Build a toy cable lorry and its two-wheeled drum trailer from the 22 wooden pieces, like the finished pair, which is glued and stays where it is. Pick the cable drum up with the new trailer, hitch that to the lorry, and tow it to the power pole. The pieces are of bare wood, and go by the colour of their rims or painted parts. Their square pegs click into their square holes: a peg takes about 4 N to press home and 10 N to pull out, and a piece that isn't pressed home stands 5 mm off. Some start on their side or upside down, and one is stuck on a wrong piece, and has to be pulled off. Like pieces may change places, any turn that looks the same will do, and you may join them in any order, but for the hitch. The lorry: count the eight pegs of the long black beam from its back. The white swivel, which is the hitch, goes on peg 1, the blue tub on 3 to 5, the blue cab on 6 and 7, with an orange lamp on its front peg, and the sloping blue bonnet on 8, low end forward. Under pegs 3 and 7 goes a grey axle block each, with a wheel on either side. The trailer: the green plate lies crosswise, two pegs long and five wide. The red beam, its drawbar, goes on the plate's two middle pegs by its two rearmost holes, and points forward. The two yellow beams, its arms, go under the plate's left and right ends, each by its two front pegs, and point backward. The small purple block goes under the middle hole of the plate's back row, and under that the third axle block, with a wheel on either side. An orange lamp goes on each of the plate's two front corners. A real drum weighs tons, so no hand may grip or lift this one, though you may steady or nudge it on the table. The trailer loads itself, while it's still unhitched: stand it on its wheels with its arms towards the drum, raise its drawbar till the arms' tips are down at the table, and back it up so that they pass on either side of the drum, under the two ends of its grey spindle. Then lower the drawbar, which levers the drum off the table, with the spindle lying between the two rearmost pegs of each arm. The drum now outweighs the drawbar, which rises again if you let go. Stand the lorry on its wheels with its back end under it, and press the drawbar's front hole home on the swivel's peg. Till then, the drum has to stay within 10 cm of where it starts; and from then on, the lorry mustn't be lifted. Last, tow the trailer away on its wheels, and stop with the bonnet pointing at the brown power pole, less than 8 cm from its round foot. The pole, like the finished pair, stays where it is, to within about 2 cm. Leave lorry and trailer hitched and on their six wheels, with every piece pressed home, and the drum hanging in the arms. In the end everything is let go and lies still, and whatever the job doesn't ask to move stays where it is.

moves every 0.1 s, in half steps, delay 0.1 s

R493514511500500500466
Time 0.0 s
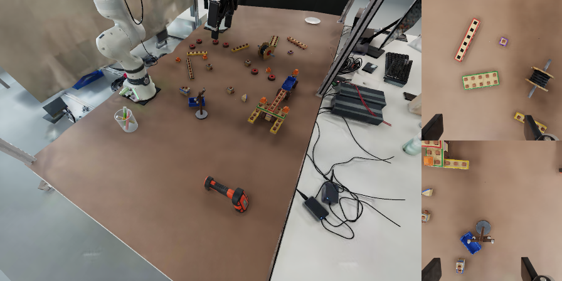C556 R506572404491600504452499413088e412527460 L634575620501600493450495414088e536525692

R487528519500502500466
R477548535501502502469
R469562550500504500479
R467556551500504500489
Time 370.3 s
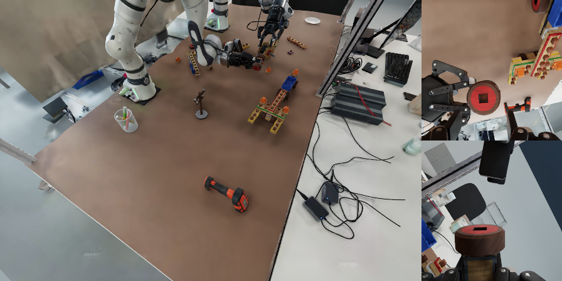C556 R564642478585486449464414465032e449550482 L571628494470565430580478445053e553556647

R399510538528500539490 L498518525505528462500
R407504529523500533490 L499516524506524466500
R404504525522500536490 L502516524506524466500
R401508525521500537490 L502518524506526464500
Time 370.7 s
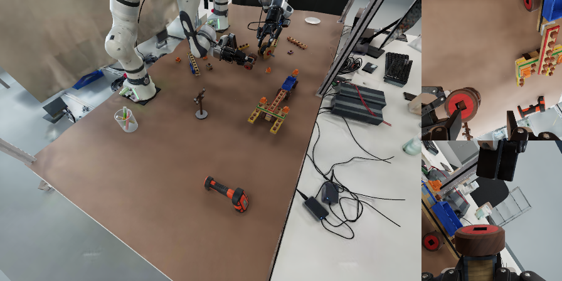C556 R554645485585506448477415452032e441542482 L570629496470569434569467435053e552555648

R411510522518502534490 L502516522506524466500
R407508526520502536490 L501518523506526466500
R403510531521502537490 L499518524506528466500
R412508526520500533490 L501516523506524469500
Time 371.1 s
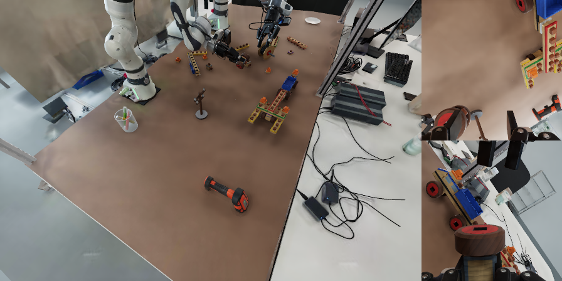C556 R542649492582528450491420441032e430534482 L569632499472574439552458426053e551553648

R409506529520500533490 L502516522506526469500
R405508530521500535490 L501516523506528466500
R411508525518502531490 L502514522506526469500
R409506529520500533490 L502514522506526469500
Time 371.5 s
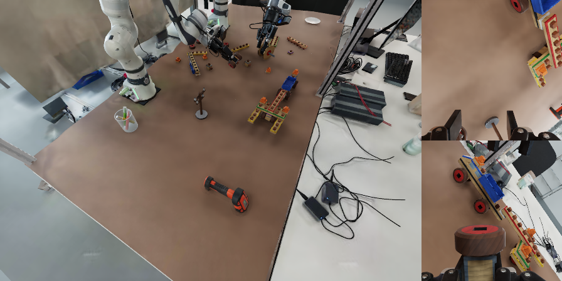C556 R533651497577543453501426433032e422530482 L569633502474578443538454420053e551553649

R406508531521500535490 L501516523507528468500
R414506528520500530490 L502514522507526471500
R413504531521500532490 L501514520507528471500
R409506534523502533490 L502514522506530469500
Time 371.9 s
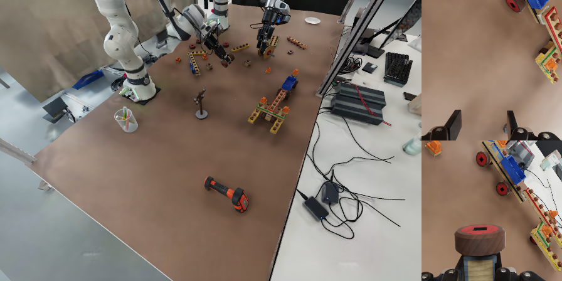C556 R522654502569559458511435425032e414527483 L568635504475582448521452415053e550552649

R416504531520500530490 L503514519507528471500
R415504535522500529490 L502514522507530471500
R411506537523500530490 L502514522507532471500
R419504534520500527490 L503512519505528472500
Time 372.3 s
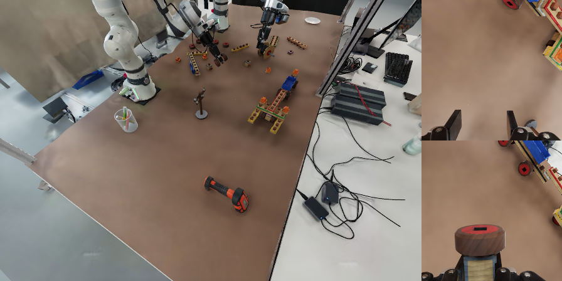C556 R509658509556575465519447417032e407525483 L567637508477586453500452412053e549551649

R417504538522500529490 L503514519505530472500
R414504543523500530490 L501514520507532471500
R422502541522500526490 L503512519508528475500
R421502545522500526490 L503512519508530475500
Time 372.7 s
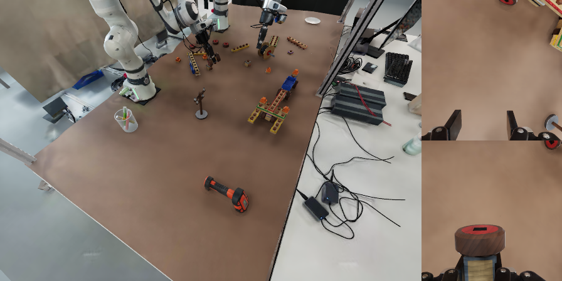C556 R500660514543586472524459412032e402524484 L566639510479588458483454413053e549551649

R419504547523500528490 L504512520507532474500
R428502542522500523490 L506510516505528475500
R427502543523500525490 L504512517507530474500
R423504546526502528490 L503512519509534474500
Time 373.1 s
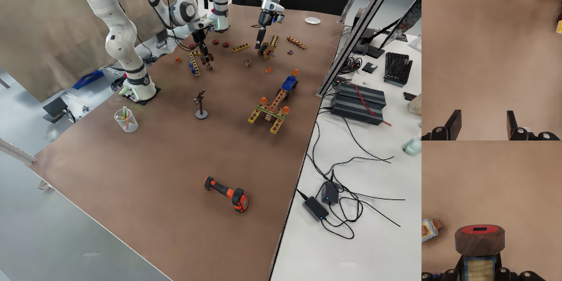C556 R489663521529593480527471408032e398524484 L566641513481591463466459416053e548550649

R431502539523500525490 L503512516508530475500
R427502537523500525490 L503512516508534475500
R420504535523502528490 L504512517508540475500
R438500523517502520490 L506510513506530479500
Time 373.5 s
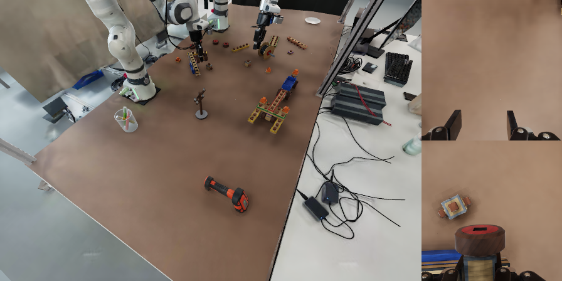C556 R479665528515598490529487405032e396523484 L565643516484594469448465422053e548550649

R442504517515502518490 L506508513508534478500
R443508513515502518490 L504510515508538475500
R454516507513500515490 L501512517509544474500
R469522503508500509490 L500512516508548475500
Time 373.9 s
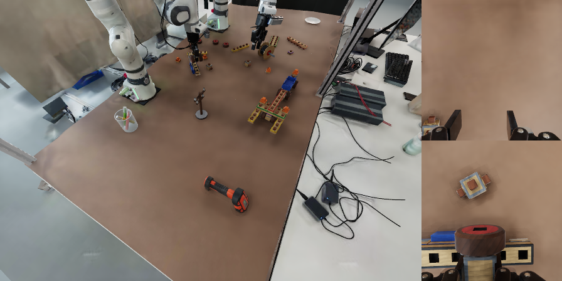C556 R469668531503600499528498404032e396523483 L565646520487596476430474434053e547550649

R483516501504498505490 L498514517508550475500
R493510504 L500514518508550475500
R498504504 L500514518506550476500
R502500506 L498516520506552476500
